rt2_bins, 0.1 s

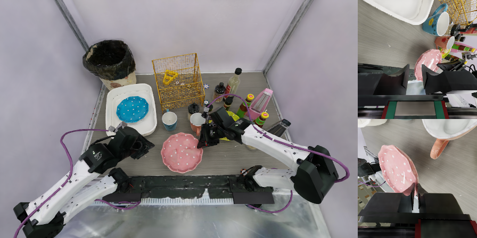R 167 -69 110, 16 58 -80, 25 -80 -54, 6. L 141 172 159, 58 -26 -78, 44 -70 56, 36. Camera -119 17 849, 51 2 -86, -1 -100 -3

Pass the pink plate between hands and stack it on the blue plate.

0 128 128 128 128 128 128 255 124 124 129 128 128 121 149
